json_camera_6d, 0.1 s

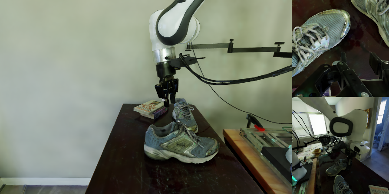R 99 25 630, 15 96 24, -66 28 -70, 45. Camera 377, 0 -95 -33
{"arm": {"position": [0.099, 0.025, 0.630], "rotation": [0.739, 0.046, -0.672, -0.656, 0.278, -0.702], "gripper": 0.045}}

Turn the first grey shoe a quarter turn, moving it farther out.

{"arm": {"position": [0.088, 0.032, 0.600], "rotation": [0.883, 0.003, -0.470, -0.448, 0.313, -0.838], "gripper": 0.045}}
